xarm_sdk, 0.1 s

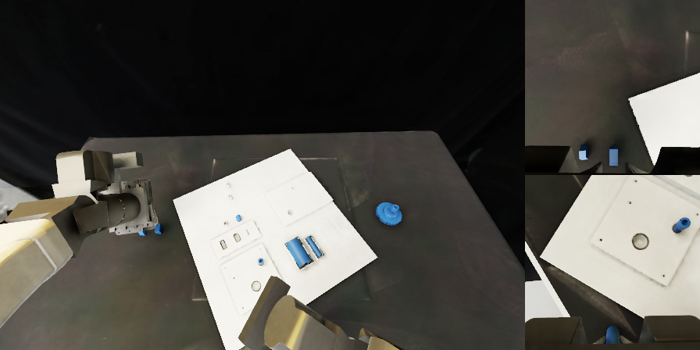R 147 -34 37, 24 34 -91, 82 -57 0, 13. L 387 278 72, 53 4 -84, 8 -100 0, 26. Camera 173 26 553, 56 -3 -83, -7 -100 -1
right.set_servo_cartesian([147.5, -33.8, 37.4, -179.9, -24.7, 55.2])
right.set_gripper_position(144)
left.set_servo_cartesian([386.8, 278.2, 72.4, 179.9, -32.4, 4.4])
left.set_gripper_position(293)

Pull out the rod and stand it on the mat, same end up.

right.set_servo_cartesian([147.4, -33.9, 37.4, -180.0, -24.9, 55.2])
right.set_gripper_position(280)
left.set_servo_cartesian([386.5, 278.2, 72.4, 179.9, -32.4, 4.4])
left.set_gripper_position(304)
